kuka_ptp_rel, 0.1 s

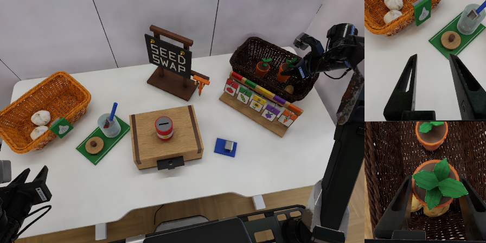R joints -24 144 -124 48 33 -50, 509 -461 123, 53 37 -77, 55 -83 -2, 50. L joints 1 64 -22 -8 0 -1, 254 328 214, 85 -1 -53, -1 -100 1, 39. Camera 45 7 757, 46 -9 -89, -18 -98 0

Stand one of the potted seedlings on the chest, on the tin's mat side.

R: PTP_REL {A1 0.13, A2 -1.26, A3 -4.02, A4 5.70, A5 -0.12, A6 -0.15}
R: GRIP(7.4)
L: GRIP(39.8)
